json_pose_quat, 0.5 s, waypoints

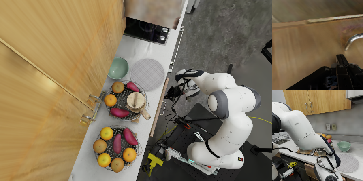R 403 -180 107, 35 55 -76, -51 79 33, 1. Camera 353 220 1510, 18 -20 -96, -76 -65 0
{"arm": {"position": [0.403, -0.180, 0.107], "rotation": [0.249, -0.215, 0.913, 0.242], "gripper": 0.001}}

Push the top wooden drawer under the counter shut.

{"arm": {"position": [0.444, -0.161, 0.100], "rotation": [0.306, -0.234, 0.888, 0.252]}}
